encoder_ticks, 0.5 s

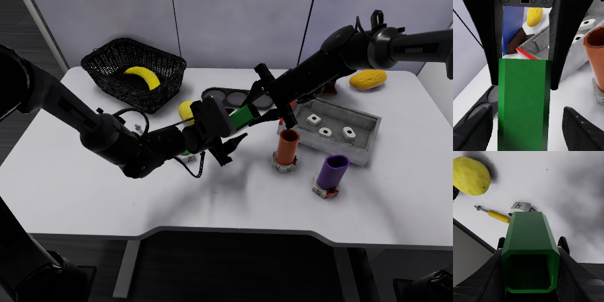R joints 25 112 -75 56 56 34, 343 -13 134, 1 70 -72, -71 -49 -50, 39. L joints -33 104 -28 15 -55 29, 330 21 112, 68 -67 -30, -71 -50 -49, 57. Camera -93 16 536, 63 4 -77, 5 -100 -1
2331,3324,1189,2681,2681,2430,39,1668,3232,1725,2224,1418,2375,57

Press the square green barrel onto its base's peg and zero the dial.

2331,3324,1189,2681,2681,2429,0,1610,3170,1805,2026,1398,2323,57
